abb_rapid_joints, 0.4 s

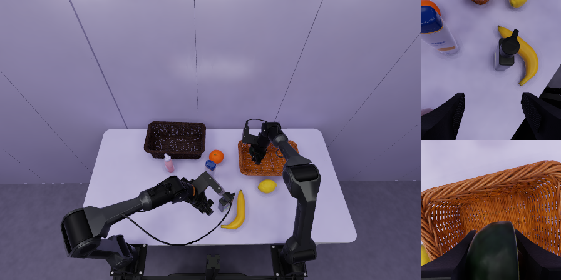R joints 9 122 -97 6 65 -73, 434 -213 90, 2 12 -99, 98 -20 -1, 40. L joints -57 82 -57 0 42 -8, 187 24 196, 26 -34 -90, -77 -63 1, 69. Camera -135 17 1057, 56 -2 -83, 0 -100 2
T_ROB_R: MoveAbsJ [8.7,121.9,-96.7,5.6,64.9,-73.5], vmax, fine, tool0;
T_ROB_R: g_MoveTo 40.4;
T_ROB_L: MoveAbsJ [-56.9,82.3,-57.0,-0.4,42.2,-7.7], vmax, fine, tool0;
T_ROB_L: g_MoveTo 68.6;

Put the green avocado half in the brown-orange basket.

T_ROB_R: MoveAbsJ [6.8,129.0,-98.5,6.3,59.2,-74.2], vmax, fine, tool0;
T_ROB_R: g_MoveTo 0.0;
T_ROB_L: MoveAbsJ [-59.7,92.5,-66.7,-0.4,44.4,-6.9], vmax, fine, tool0;
T_ROB_L: g_MoveTo 67.9;
